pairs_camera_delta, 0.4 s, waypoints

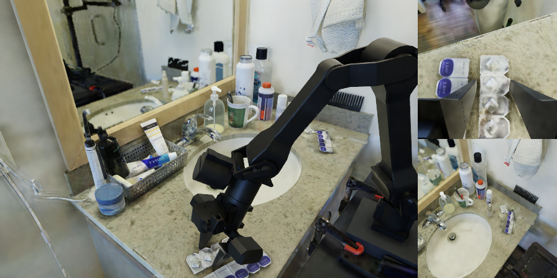R 2 241 591, -41 88 22, -52 -43 74, 50. Camera 524, -1 -86 -51

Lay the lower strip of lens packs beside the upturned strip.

position x=+2 y=-9 z=-5 rotation rx=-0.2 ry=+0.0 rz=+0.2 grip=+2
